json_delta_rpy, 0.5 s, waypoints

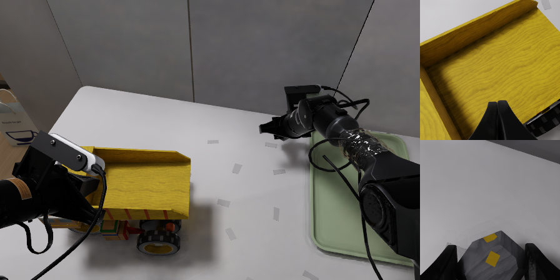R 548 -81 56, 47 17 -87, 34 -94 0, 44. L 197 243 239, 67 -21 -72, -30 -95 -1, 0. Camera -20 -9 693, 61 14 -78, 22 -97 0

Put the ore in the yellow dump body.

{"right": {"position": {"x": -78.5, "y": 45.1, "z": 46.9}, "rotation": {"roll": -1.2, "pitch": 3.1, "yaw": 8.5}, "grip": 0.00}, "left": {"position": {"x": 9.4, "y": 42.8, "z": 2.1}, "rotation": {"roll": -0.6, "pitch": -0.8, "yaw": 12.1}}}
